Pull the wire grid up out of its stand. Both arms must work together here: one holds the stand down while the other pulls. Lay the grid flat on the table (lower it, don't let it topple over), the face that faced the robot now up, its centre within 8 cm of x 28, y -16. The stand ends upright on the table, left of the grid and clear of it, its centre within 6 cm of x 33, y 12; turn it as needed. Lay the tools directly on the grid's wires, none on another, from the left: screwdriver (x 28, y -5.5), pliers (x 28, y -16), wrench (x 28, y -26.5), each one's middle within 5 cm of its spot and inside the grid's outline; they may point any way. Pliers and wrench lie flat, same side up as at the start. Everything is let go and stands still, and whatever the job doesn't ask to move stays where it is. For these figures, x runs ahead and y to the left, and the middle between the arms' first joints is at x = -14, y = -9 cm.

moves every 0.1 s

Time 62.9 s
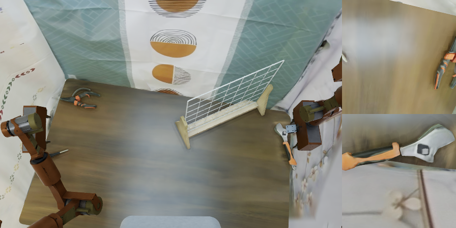C570 R617775330501600498501502600084e606619319 L382773334498596529499471596084e414766266

L514496502500513504472
L532491506501527507472
L543488508501536509491
L549487509501542511500e478502501
L552487508502545512500e474501504
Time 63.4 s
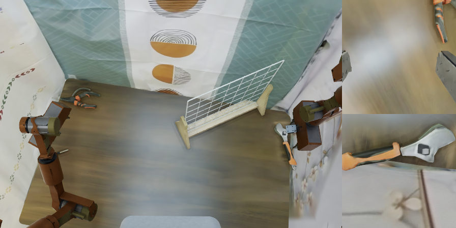C570 R617775330501600498501502600084e606619319 L400767338499595532556474578057e409766267

L549488505502545514500
L549490503502544513500
L551491501502544513500
L550493499502543513500e486494515
L549495497502544514500e486492518
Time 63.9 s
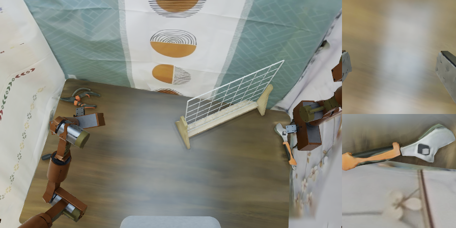C570 R617775330501600498501502600084e606619319 L425763338501594534599495509057e402764272

L547497494502544514500
L549498492502543514500
L549500490503543514500
L548502488503544514500
L547504485503543515500
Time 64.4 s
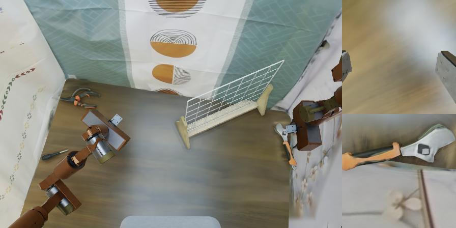C570 R617775330501600498501502600084e606619319 L450764333504593536572523434057e399759281

L548504483503543515500
L550505482503543515500
L550506482503543515500
L550506481503543515500
L550505481504543516500
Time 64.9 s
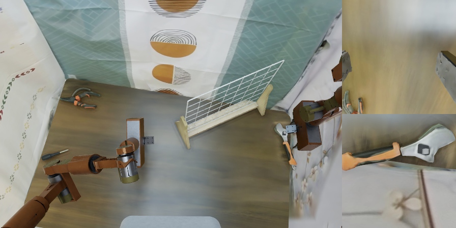C570 R617775330501600498501502600084e606619319 L474767325506592538493538408057e404752291

L544504483504536513500
L537503486503529510500
L521501491501516506500
L507499496500505502500
L503499498
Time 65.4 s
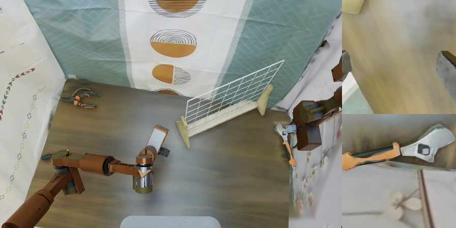C570 R617775330501600498501502600084e606619319 L486768320507592539459538417057e411746297

L503500498
L503500497
L503499497
L502499499
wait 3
L507501498500503501500e504496503
L525503494500511505500e518484513
L543504491499521511500e535467523
L552504490499526517500e549450529
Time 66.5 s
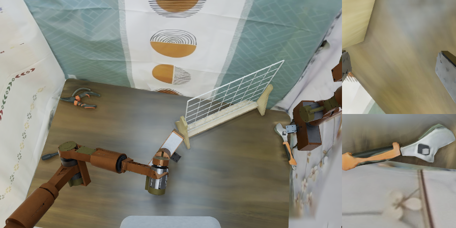C570 R617775330501600498501502600084e606619319 L499771317504593536436530429057e421736303

L550503494500526520500e556437528
L541501501501523521500e556431522
L531496511502517519500e553430513
L523490518503511516500e545436506
L516488519504507512500e534450500
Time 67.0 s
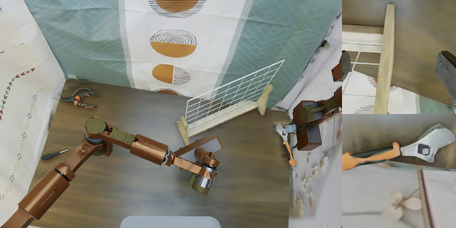C570 R617775330501600498501502600084e606619319 L517770320484591539410503456057e446704312

L509490513503504507500e521469498
L504494505e507488499
L501498501
hold
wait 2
L497509507
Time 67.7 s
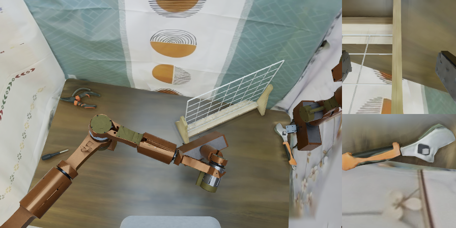C570 R617775330501600498501502600084e606619319 L519769323481589541409500458057e451697312

L493518515
L491522518
L490523519
L493517514
L495511509
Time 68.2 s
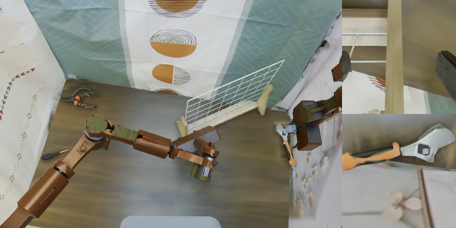C570 R617775330501600498501502600084e606619319 L515779331481589541409500458057e447701313

L497505504500499500460
L499501501500499500460
L500500500500500500464
L500500500500500500479
L500500500500500500491
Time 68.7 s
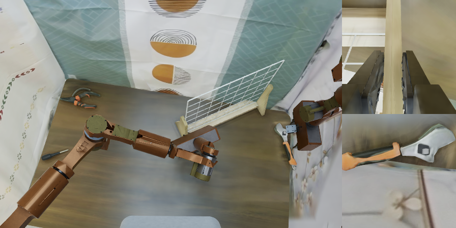C570 R617775330501600498501502600084e606619319 L515779332481589541409500458010e446702313

L501500500500500500491
L500500500500500500491
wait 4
R495500502502498502486 L494500501500502500491
R490501505505496503486 L488500503500503500491
R484500507507493505500 L482500506500504500491
R479499508509491506500 L478500506500505500490
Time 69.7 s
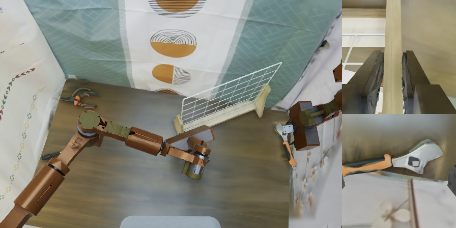C570 R612775332496600506493493600071e607619319 L509779333483589542407500463011e440702317

R472497511512489508500 L477500510500505500490
R468495512514487510500 L478500514500504500490
R462490513517486511500 L479500515500504500490
R458486514519486512500 L479500514500504500490
R457482516519486511500 L478500514500504500490
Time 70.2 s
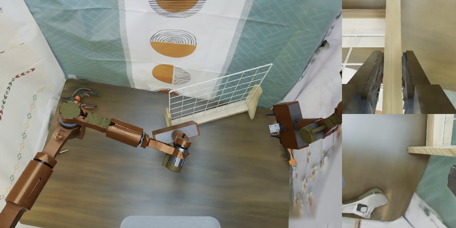C570 R592770340472590533473460588071e609620320 L498780339487590543404500473011e425701323

R458479515519487510500 L479500514500504500490
R459477515519488510500e509507503 L479499515501504500490
R459476515519489509500e508509504 L479499515501505499490
R459474515519491508500 L479500515500505499490
R458473513519492507500 L479500516500504500490
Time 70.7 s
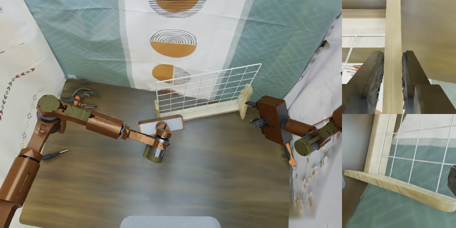C570 R569756349449567554466427559071e610624322 L487780347492589544402500482011e411700327

R457472512520493506500 L480500515500504500490
R457471512520494506500 L480500514500504500490
R458470510520497505500 L483500512500503500490
R459469508520500505500 L486500510500502500490
R460469506518503505500 L493500505
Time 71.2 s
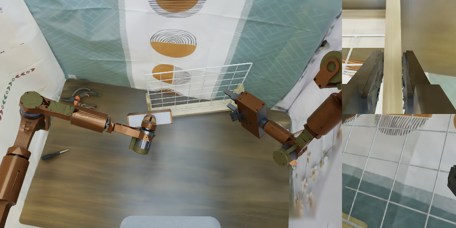C570 R546739355441537571471407524071e598631325 L479780353495589544401500489011e400698329

R462469505517506504500 L498500502
R465467503514511504500
R469468501512514505500
R474470499509516505500
R477472498506517506500
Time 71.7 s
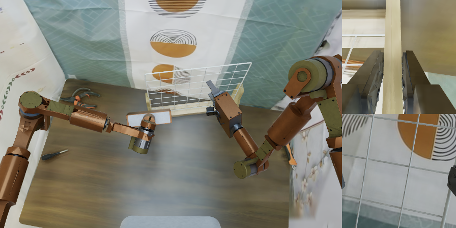C570 R530722356459514590483402508071e580637324 L478780354495589544401500489011e400698329

R482477500503517506500e469501491
R485480500502517506500e472500491
R489484500501515506500
R491488501499513505500
R493491502499509504500
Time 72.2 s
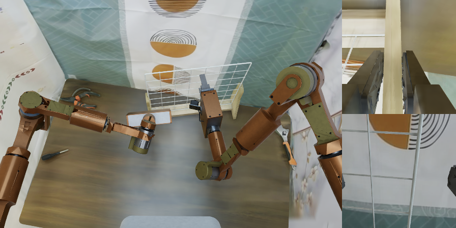C570 R523714357484510598495401509071e570638321 L478780354495589544401500489011e400698329

R496493502500507504500
R498497501500504502500
hold
hold
hold
R500505506
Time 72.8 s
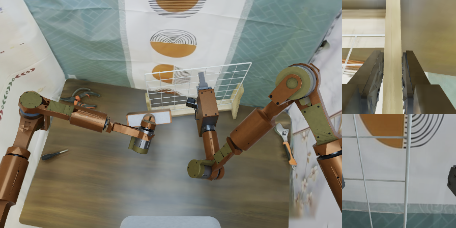C570 R522712358489509599499400509071e569639321 L478780354495589544401500489011e400698329

R499509513
R499510516500501500500
R499510517
R499507517
R499503516
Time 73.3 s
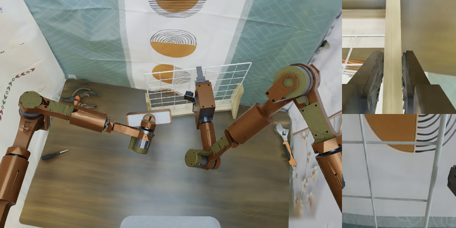C570 R521717366489509599499400509071e570642322 L478780354495589544401500489011e400698329

R499501512
R500501508
R500500504500500500460
R500500501500501500460
R499502500499500500460
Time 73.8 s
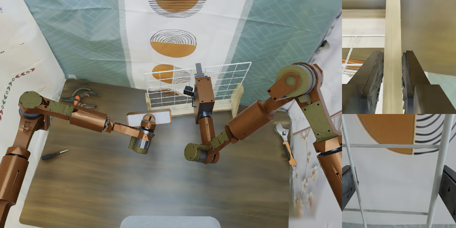C570 R521716369490508599499400508052e571642323 L478780354495589544401500489011e400698329

R500501500499500500460
R500501500500500500460
R500501500
hold
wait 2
R500496500499501499490e505497501
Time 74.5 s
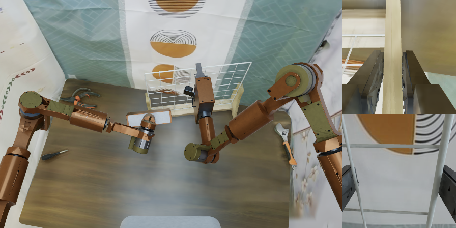C570 R521716369490508599499400508052e573641323 L478780354495589544401500489011e400698329

R499482500498501499490e516491502
R499463502498502499490e530484503
R497444502498502500490e540480503
R496427502e546476501 L497501500
R501420502501500501490e548477498
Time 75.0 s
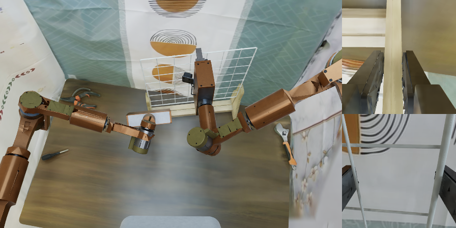C570 R520691369492513599496401513052e589633324 L478780354495589544401500488011e400698329

R505420501502499501490e546479496
R506432499503499502490e537484495
R505457499502499502490e522490496
R503483500e510496498
R501496500
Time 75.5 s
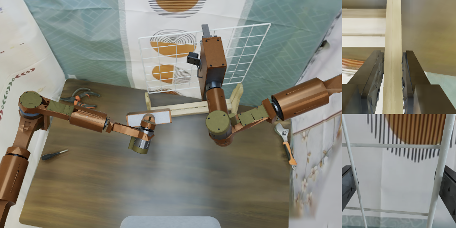C570 R521668369490510599498401510052e603627322 L478780354494589545401500488011e400698329

hold
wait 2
L496500494500498500490
L491500488500496500490
L486500481500494500490
L483500476500492500490
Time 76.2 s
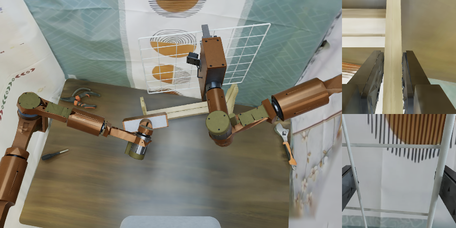C570 R521668369490510599498401510052e603627322 L473780348491589544402500480011e398700328

L481499470500490500490
L479499467500488500490
L479499465500488500490
L480498465500487500490
L480498465500486500490
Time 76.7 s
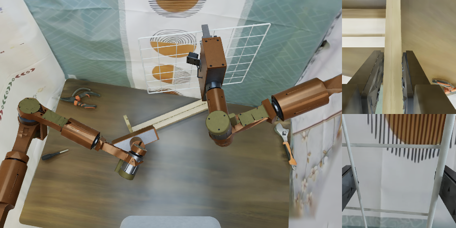C570 R521668369490510599498401510052e603627322 L461779330480589541409499458011e396706326

L480499465500486500490
L482500464500485500490
L482500463500483500490e502529487
L484500464500482499490e502533484
L485501464500481499490
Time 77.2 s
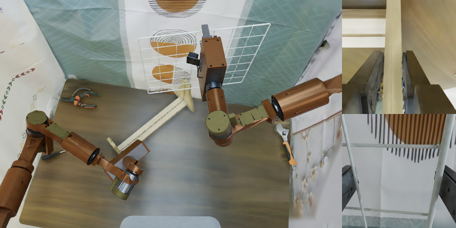C570 R521668369490510599498401510052e603627322 L451779310469589533427499432011e397719320

L487501468500482500490
L489501472500482500490
L492500477500481500490
L494500480500480500490e503525483
L496500485500481500490e502524483
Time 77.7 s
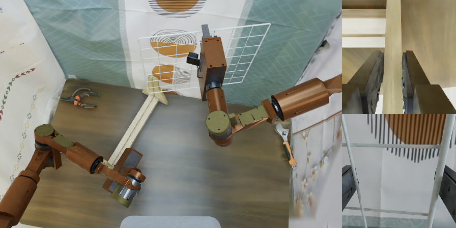C570 R521668369490510599498401510052e603627322 L446778297459589520455500411011e400730313

L497501489500481500490
L499501495500481500490
L501500499500481500490
L502503498500481500490
L502505495501482500490
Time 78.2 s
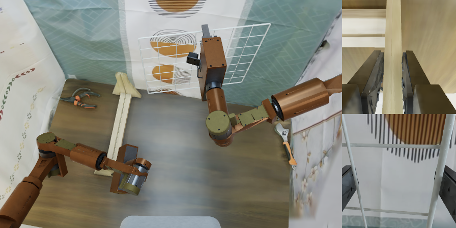C570 R521668369490510599498401510052e603627322 L446779295455589505489500401011e400736308

L501503497500491500540
L500501499500498500540
L501500500500500500527e500504497
hold
hold
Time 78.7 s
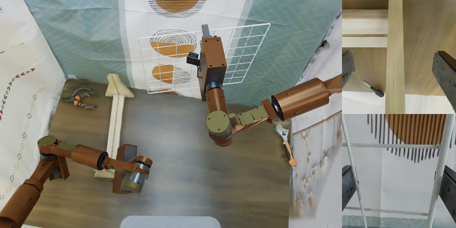C570 R521668369490510599498401510052e603627322 L447780294455589502495500400052e401738307

hold
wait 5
R502502501e499500500
R507510502498503500490e499500500
R514520504494506500490e498500500
R521528505492508499490e500499500
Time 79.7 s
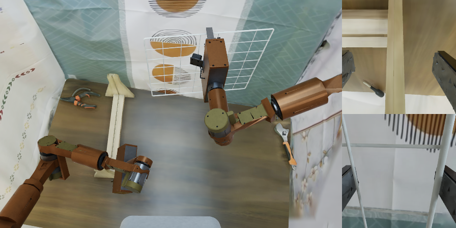C570 R526673370496516599499401516052e603627322 L447780294455589502495500400052e401738307

R529536505490510499490e499500500
R536542503488513500490e499499500
R544545500487517500490e498499500
R551546497487520499490e498499500
R557545492488522499490e498499500
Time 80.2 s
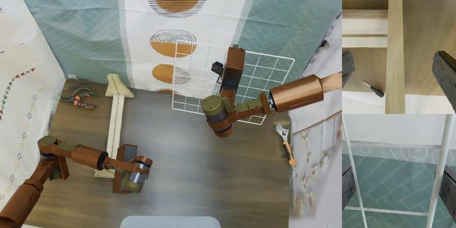C570 R549697370525538589507408537052e602627322 L447780294455589502495500400052e401738307

R561543486488525500490e498499500
R564539480489527499490e498498499
R565533473491529498490e497498499
R564526467492531498490e498498499
R562519462494532497490e498498499
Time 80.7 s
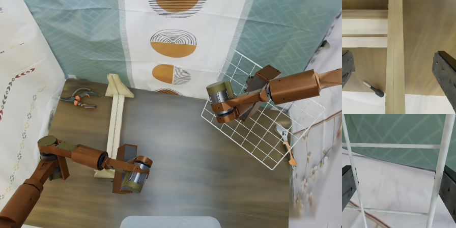C570 R584714356567550555529414543052e601626322 L447780294455589502495500400052e401738307

R556512459496532496490e497498499
R550506456498533495490e497498499
R543500455499532494490e497498499
R535496455500531494490e498497499
R527493456501530493490e497497499
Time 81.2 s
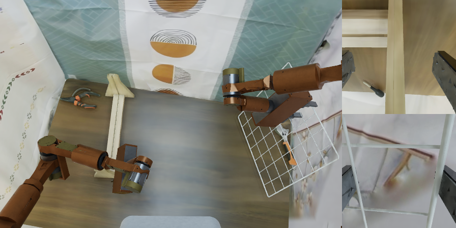C570 R608715332590543504541411522052e600624321 L447780294455589502495500400052e401738307

R519490459503529492490e496498499
R513489463503527492490e497498499
R507489467503524493490e498497499
R503489471502521493490e498497499
R500490476502519494490e498498499
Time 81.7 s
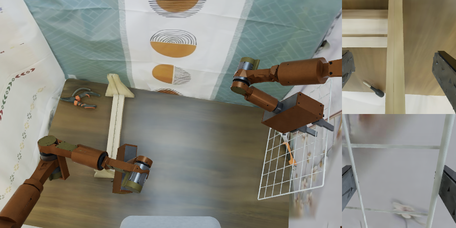C570 R613710314588531464532405499052e598623321 L447780294455589502495500400052e401738307

R497491481502516495490e499498499
R497492486502512495490e498499499
R497495490502509496490e498499500
R498497495501505498490e499500500
R500499498e500500500
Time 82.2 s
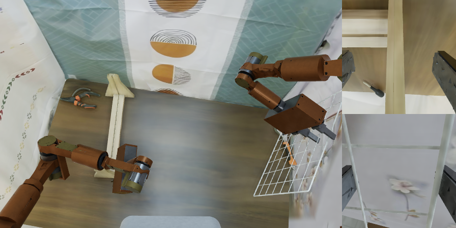C570 R611707308582526450525404491052e597623320 L447780294455589502495500400052e401738307

hold
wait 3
R507500497496492497490
R514501495492484495490
R514500498492484495490
R513499500494487495490
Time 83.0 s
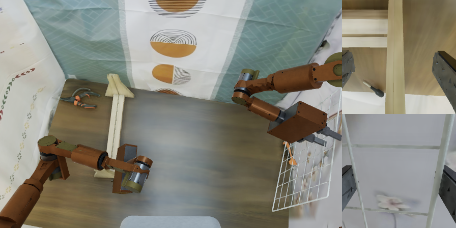C570 R617707307593516467518402506052e593624321 L447780294455589502495500400052e401738307

R512497502494490497490
R512496504493491498490
R512496506493492498490
R512496507493492499490
R512500511492492499490
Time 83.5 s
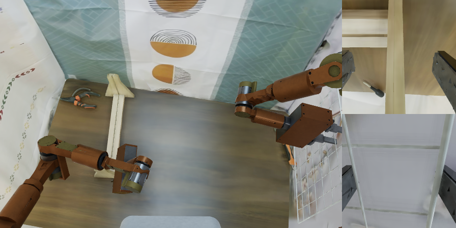C570 R623705310597510479514403520052e591625321 L447780294455589502495500400052e401738307

R511505515490492498490
R509511520491496500490
R506515523491500502490
R501509517494499504490
R497503512496497505490
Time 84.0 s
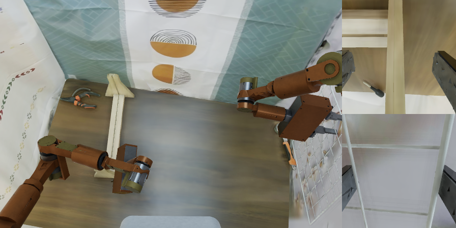C570 R626710320598510485515408535052e594629323 L447780294455589502495500400052e401738307

R496501507496501506490
R497501503497504507490
R498502500498505508490
R498504498498506508490
R497501497499504505490
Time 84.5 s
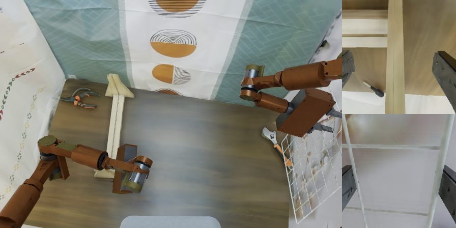C570 R625710321595521477529411536052e599626322 L447780294455589502495500400052e401738307

R496498497499502503490
R498496497500502501490
R501494497500502499490
R501497499
hold
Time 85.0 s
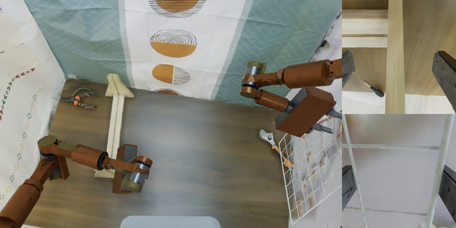C570 R624709320594522474531412536052e599624321 L447780294455589502495500400052e401738307

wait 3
R499500504501497499490e496501500
R495500516505490496490e486503501
R487501530511481493490e472506501
R476503542515473492490e461509500
R463503548516468493490e455512498
